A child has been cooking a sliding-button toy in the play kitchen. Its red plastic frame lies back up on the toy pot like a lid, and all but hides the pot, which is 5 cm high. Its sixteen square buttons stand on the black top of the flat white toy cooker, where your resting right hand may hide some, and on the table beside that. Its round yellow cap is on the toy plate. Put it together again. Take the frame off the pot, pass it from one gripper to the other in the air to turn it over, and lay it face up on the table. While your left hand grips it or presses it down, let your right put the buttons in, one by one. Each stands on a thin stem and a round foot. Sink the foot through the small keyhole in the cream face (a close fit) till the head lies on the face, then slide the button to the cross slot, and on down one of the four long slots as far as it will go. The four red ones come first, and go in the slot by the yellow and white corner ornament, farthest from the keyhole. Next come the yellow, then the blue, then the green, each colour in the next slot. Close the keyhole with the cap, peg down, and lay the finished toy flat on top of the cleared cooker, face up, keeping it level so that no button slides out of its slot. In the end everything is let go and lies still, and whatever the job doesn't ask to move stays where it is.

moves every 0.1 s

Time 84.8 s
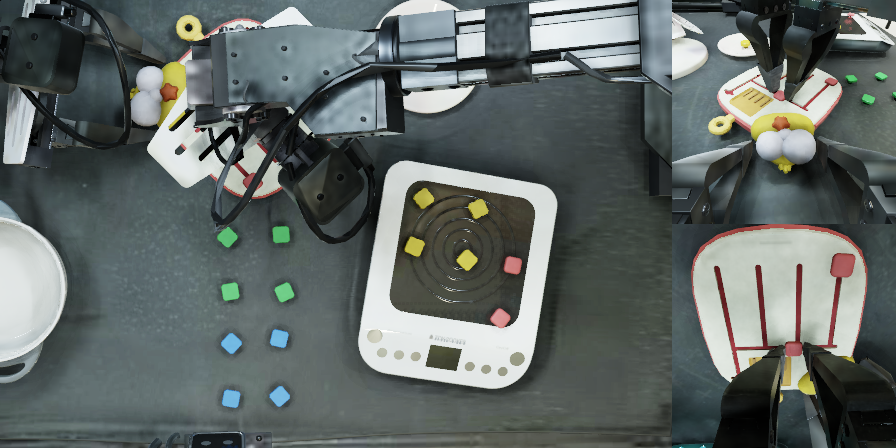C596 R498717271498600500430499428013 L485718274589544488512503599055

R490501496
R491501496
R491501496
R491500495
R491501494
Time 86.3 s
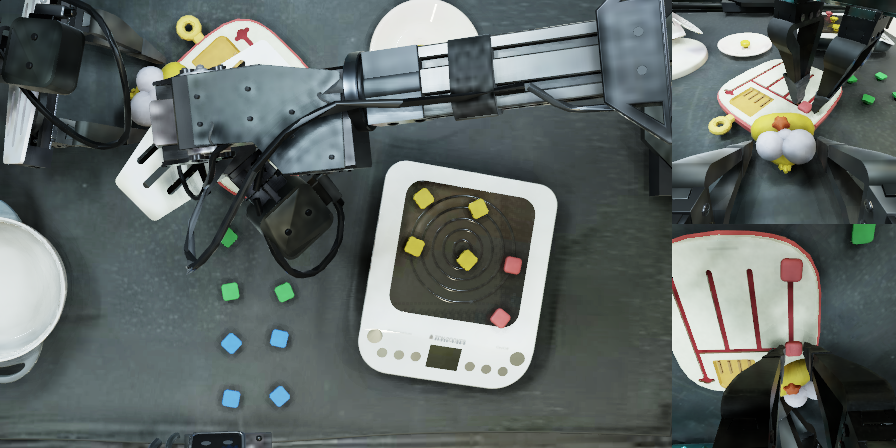C596 R493717265498600501430500429013 L485718274589544488512503599055

R499498491
R502498490
R502498490
R505498490
R507499490
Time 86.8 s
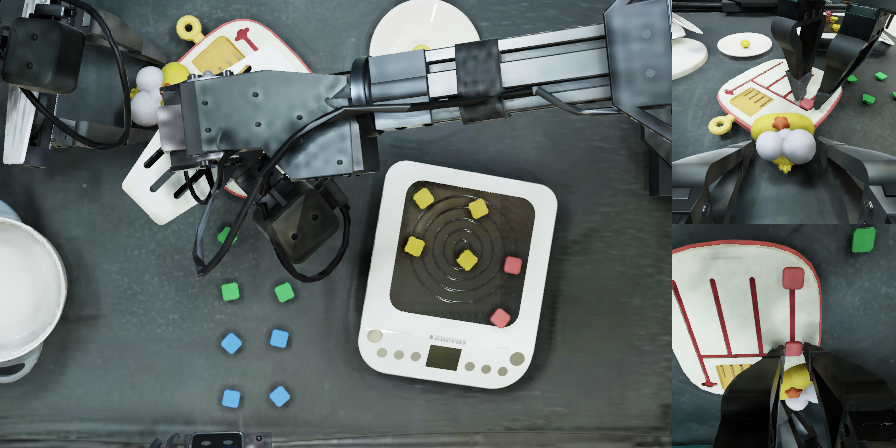C596 R495717264498600501430499429013 L485718274589544488512503599055

R506498493
R504498494
R504498494
R502498495
R503499495
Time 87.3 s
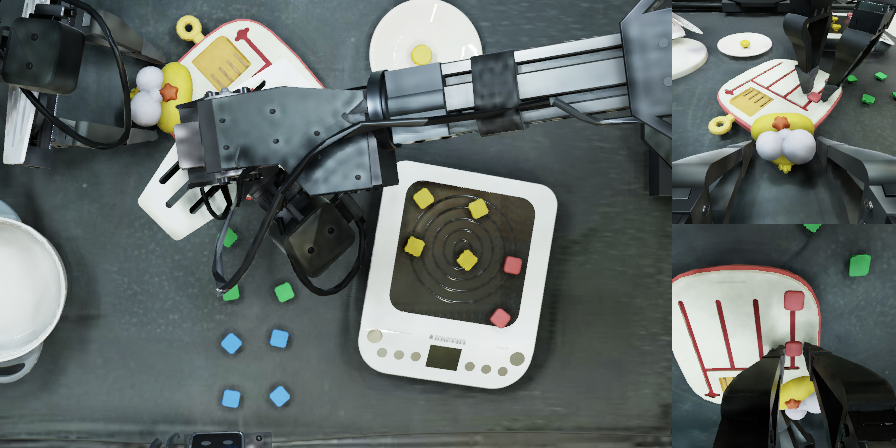C596 R497717262498600501430499428013 L485718274589544488512503599055

R504498494
R503498495
R503499495
R503498496
R503498496
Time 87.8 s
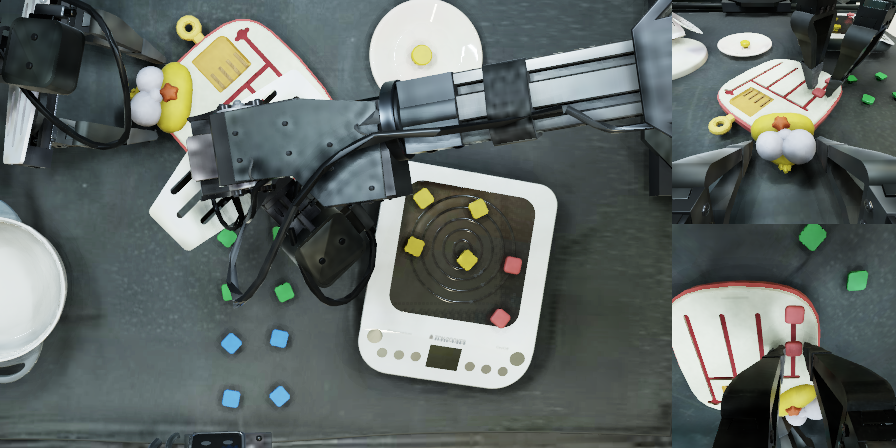C596 R499717260498600501430499428013 L485718274589544488512503599055

R503498495
R504498494
R503498495
R503498496
R503498495
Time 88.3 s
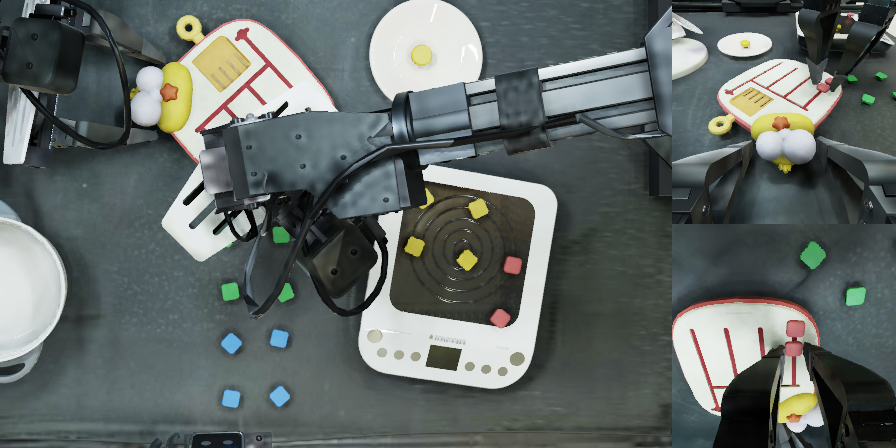C596 R501717258498600501430499428013 L485718274589544488512503599055

R502498496
R502499496
R502498496
R502498497
R501499497
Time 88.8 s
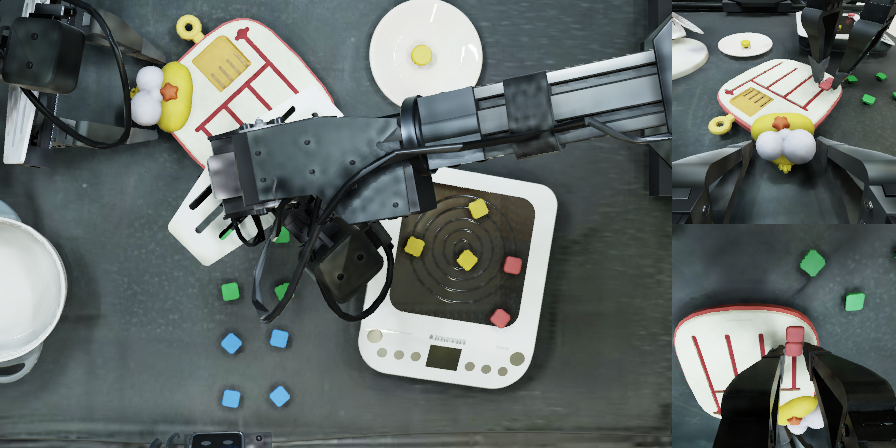C596 R502717257497600501430498429013 L485718274589544488512503599055

R501499496
R501499496
R501499496
R500498497
R501499497
R501499497
R500498497
R501499497
R501499497
R501500498
R500500498
R501500498
hold
R501500499500500500514
R501500499500500500506
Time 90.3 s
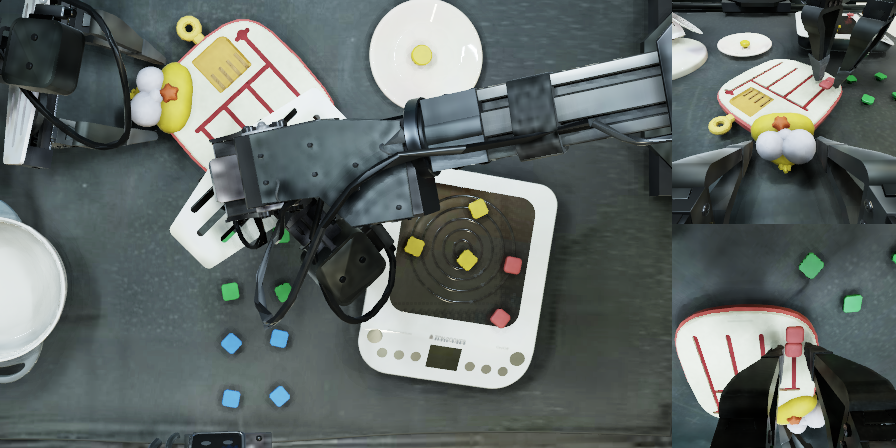C596 R503717256497600500431498428017 L485718274589544488512503599055

hold
R497499506
R496499509
R496499508
R497500507
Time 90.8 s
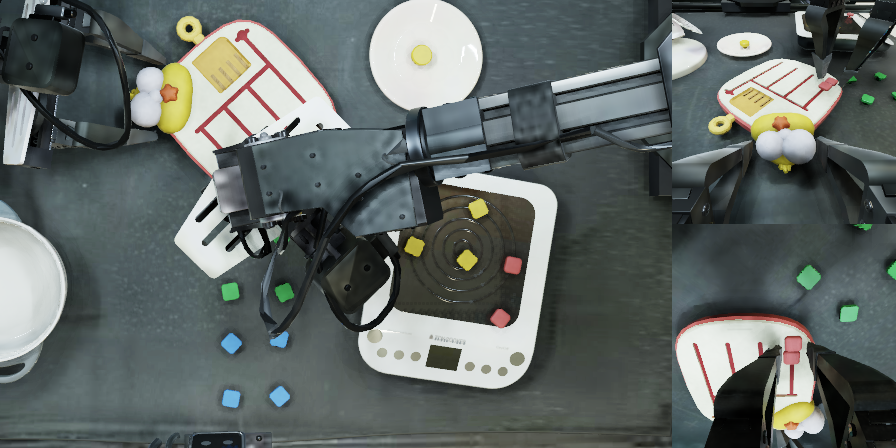C596 R503717255498600500431499428018 L485718274589544488512503599055

R500487503500501501513
R504474500500500501513
R516470494500497500508
R527475490500493499500
R526485489500493499500
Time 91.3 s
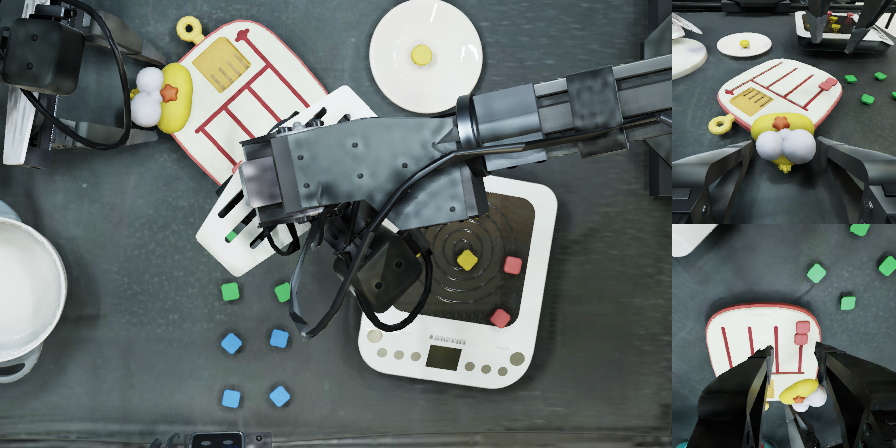C596 R508707255496600500432498427031 L485718274589544488512503599055

R530494485500490499500
R536500484500487499500
R539502483500486499500
R541503482500486498500
R542504483500486498500
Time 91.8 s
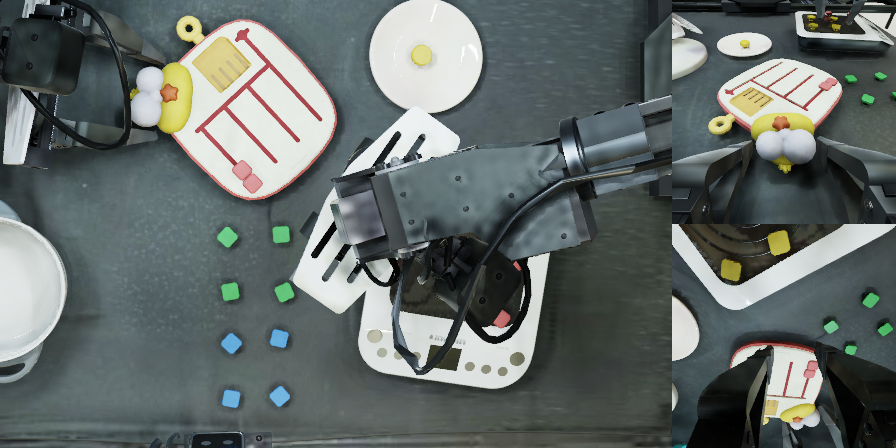C596 R523705250497600500446498416031 L485718274589544488512503599055

R541504483500486498500
R541504483501485498500
R542504484501485498500
R541504485501485498500
R542505486501485498500
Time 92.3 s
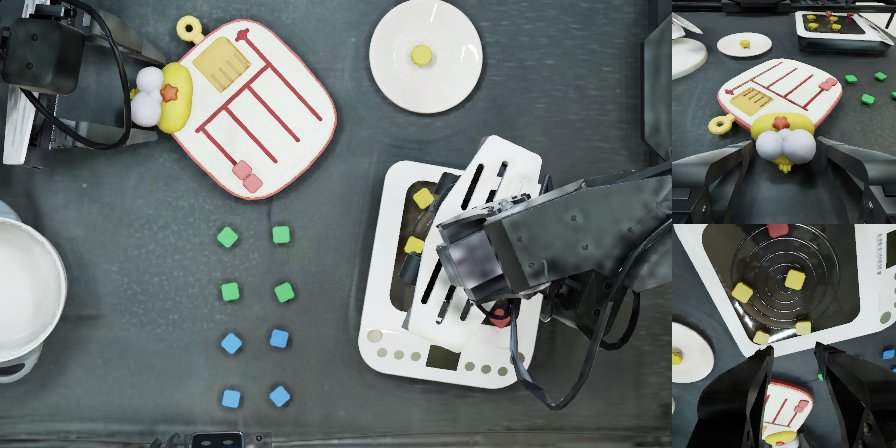C596 R541705244498600499463498407031 L485718274589544488512503599055

R541506485501486498500
R538506486501487498500
R528506491501490497500
R523509493501492498500
R520512494501494498500
